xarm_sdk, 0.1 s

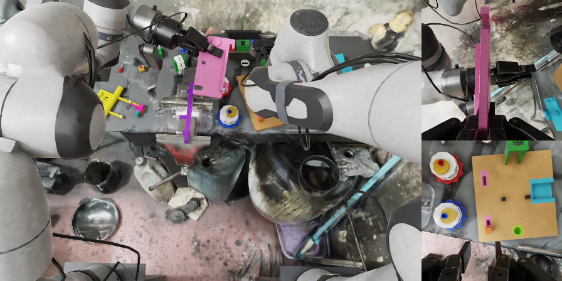R 532 -169 170, 15 2 -99, 19 -98 1, 36. L 586 -15 296, -37 -92 -12, 30 0 -95, 9. Camera 72 -2 922, 39 0 -92, 2 -100 1
right.set_servo_cartesian([532.3, -169.0, 170.4, 179.3, -8.5, 11.1])
right.set_gripper_position(344)
left.set_servo_cartesian([586.0, -15.3, 296.4, -96.9, 15.9, 156.3])
left.set_gripper_position(88)

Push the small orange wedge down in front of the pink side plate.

right.set_servo_cartesian([536.5, -170.5, 140.2, 179.0, -4.2, 14.0])
right.set_gripper_position(348)
left.set_servo_cartesian([586.2, -15.3, 296.3, -97.0, 15.9, 156.4])
left.set_gripper_position(1)
